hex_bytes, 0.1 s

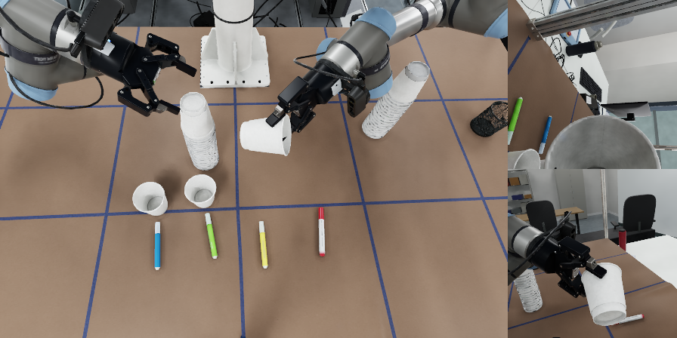R -107 427 352, 89 41 -20, -27 11 -96, 88. L 67 495 310, -68 35 -64, -35 -93 -13, 80. Camera 825, 4 91 41, 100 -5 0

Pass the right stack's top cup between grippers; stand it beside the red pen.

7BD7D78147E06F37DF2FE84A6B98229168878FA17A
